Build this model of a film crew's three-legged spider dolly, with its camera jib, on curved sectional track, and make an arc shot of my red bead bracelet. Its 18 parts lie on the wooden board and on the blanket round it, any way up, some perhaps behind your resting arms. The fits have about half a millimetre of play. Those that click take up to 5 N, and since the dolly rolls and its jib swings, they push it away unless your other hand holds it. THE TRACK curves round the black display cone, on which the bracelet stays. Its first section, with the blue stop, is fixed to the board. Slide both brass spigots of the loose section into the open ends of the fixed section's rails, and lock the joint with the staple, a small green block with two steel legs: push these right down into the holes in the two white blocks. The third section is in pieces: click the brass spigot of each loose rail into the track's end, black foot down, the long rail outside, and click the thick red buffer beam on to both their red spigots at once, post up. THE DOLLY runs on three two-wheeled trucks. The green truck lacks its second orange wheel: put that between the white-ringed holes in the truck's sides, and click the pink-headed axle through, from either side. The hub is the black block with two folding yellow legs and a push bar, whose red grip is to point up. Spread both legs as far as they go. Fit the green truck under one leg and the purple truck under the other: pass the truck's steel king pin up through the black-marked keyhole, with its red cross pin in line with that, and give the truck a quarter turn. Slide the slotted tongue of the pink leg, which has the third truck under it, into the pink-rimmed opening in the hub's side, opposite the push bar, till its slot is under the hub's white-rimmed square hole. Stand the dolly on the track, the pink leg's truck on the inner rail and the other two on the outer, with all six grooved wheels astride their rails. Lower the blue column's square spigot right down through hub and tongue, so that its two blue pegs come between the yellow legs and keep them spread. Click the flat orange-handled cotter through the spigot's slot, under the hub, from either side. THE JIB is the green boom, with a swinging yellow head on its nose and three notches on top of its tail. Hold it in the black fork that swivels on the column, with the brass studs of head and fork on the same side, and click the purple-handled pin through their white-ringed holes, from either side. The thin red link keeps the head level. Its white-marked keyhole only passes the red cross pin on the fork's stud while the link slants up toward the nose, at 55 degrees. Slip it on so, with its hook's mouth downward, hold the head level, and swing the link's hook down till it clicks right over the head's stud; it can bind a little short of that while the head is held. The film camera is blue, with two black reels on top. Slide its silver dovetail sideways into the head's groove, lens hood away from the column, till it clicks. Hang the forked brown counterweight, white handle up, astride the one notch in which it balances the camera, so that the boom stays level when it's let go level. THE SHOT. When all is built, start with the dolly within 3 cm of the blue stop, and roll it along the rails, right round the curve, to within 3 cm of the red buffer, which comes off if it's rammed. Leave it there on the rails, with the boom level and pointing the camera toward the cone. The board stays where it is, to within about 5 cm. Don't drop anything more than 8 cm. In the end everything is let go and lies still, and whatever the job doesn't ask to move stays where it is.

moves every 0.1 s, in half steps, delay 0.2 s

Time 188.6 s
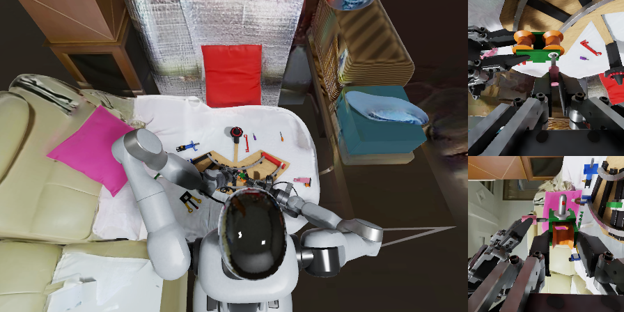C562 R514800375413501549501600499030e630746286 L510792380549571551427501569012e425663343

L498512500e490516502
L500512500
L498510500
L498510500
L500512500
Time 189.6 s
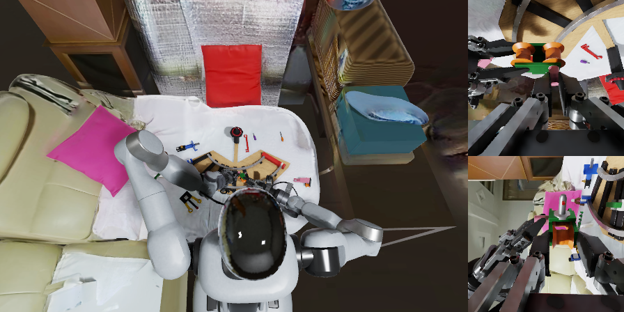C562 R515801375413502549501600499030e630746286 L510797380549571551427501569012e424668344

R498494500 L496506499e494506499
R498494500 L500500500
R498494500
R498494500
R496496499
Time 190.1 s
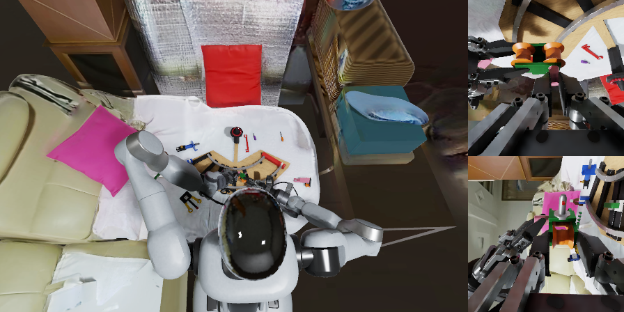C562 R515801375413502549502600499030e630746286 L510797380549571551427501569012e424668344

R496496499
R498496500 L496496497
R498496500 L495490493
L495492493500500500514
L497498495500500500514
R502506502 L498502498500500500511
R506510503
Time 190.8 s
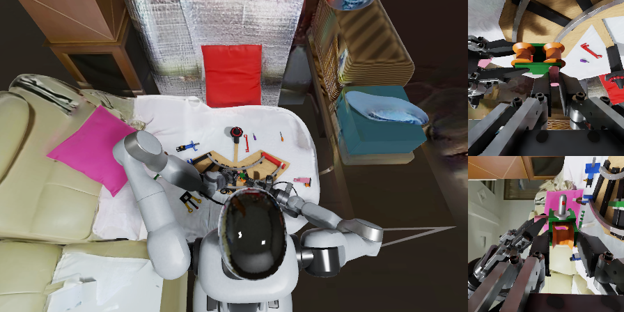C562 R514799374413500549500600500030e630746286 L510796380549571551427501569022e423667343

R506510503
R504508503
R504508503
R504508503 L490484488
R506508503 L481468479
R506508503 L476452474
R504506501 L476448472
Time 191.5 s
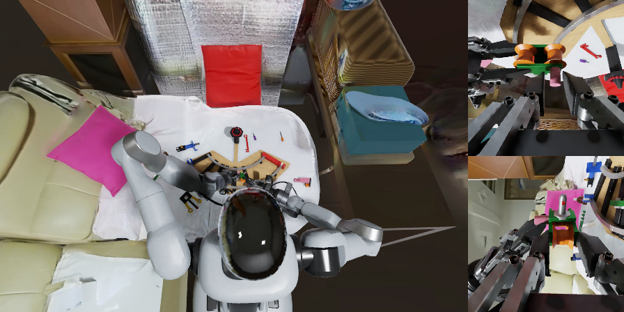C562 R514800374413500549500600499030e630746286 L508793378549570551427501568023e422665342

R504506501 L489466480
R504506501 L500488490
R504506501 Le492502497
R504506501 Le492502497
R504506501
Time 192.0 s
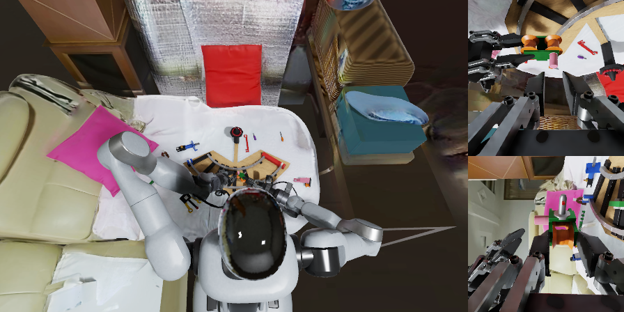C562 R514800375413500549500600499030e630746286 L505786375549571551427501569023e417659337

R502504500
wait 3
L500498500510500489500
L500498502521500479500
L493508495522498477500
L495508495522498477500e442594493
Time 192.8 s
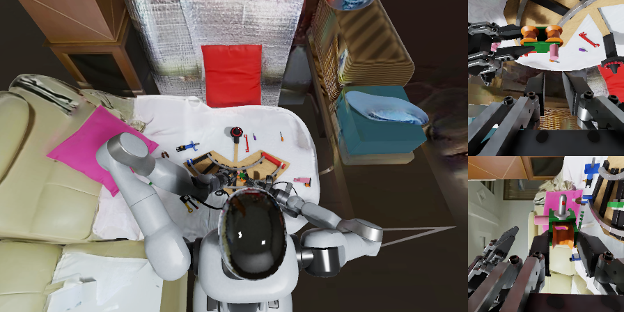C562 R514800375413501549501600499030e630746286 L506785375555562557428500569023e414664337

L494508499512498488500e450568486
L491508503
L503496505
hold
hold
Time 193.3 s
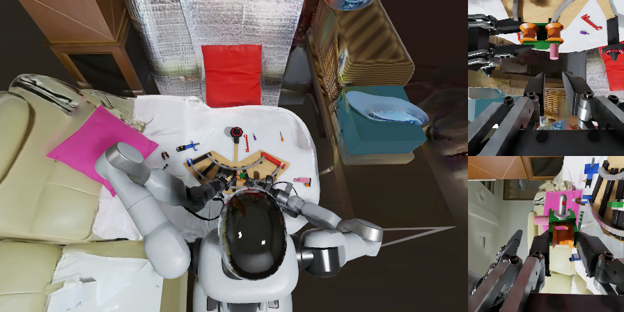C562 R514800375413501549501600499030e630746286 L505786374560550562427501569023e406677336

Le478514486
Le456530473
Le449540466
Le453540464
Le455542463
Le457544461
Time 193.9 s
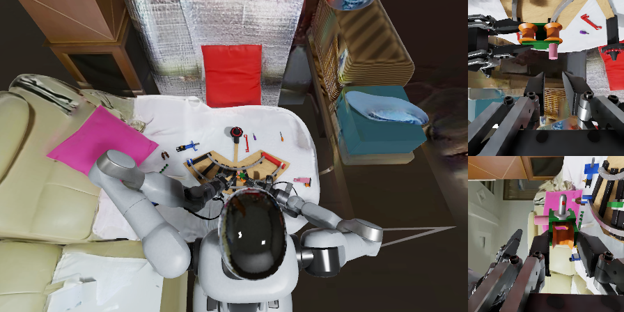C562 R514800375413501549501600499030e630746286 L505786375560550563427501569023e398683330

Le462544460
Le464546460
Le466548458
Le468548457
Le473550455
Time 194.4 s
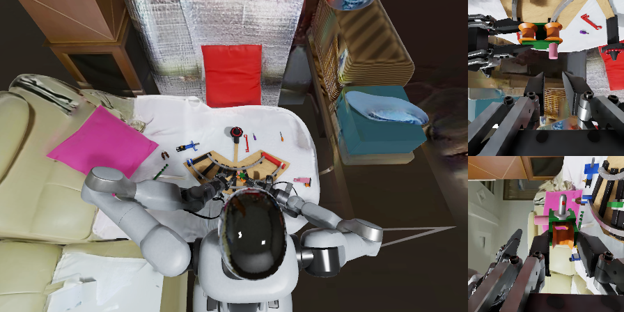C562 R514800375413501549501600499030e630746286 L505786375560550563427501569023e388695320

Le475550454
Le479552454
Le483552453
Le485552453
Le489552452
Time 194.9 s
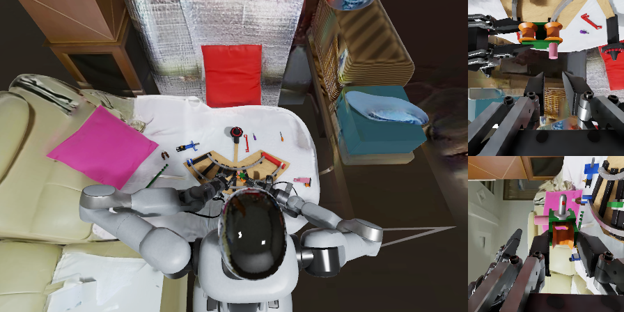C562 R514800375413501549501600499030e630746286 L505785375560550563427501569023e382708308

Le492552450
Le495554451
Le498554449
Le502554450
Le506552450
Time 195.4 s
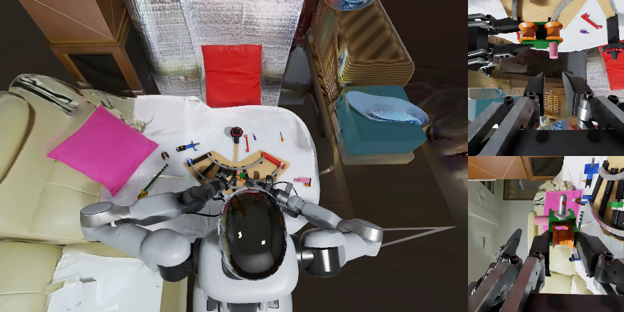C562 R514800375413501549501600499030e630746286 L505785375560550563428501569023e380722296

Le510552451
Le514552452
Le516552452
Le520552450
Le524552451
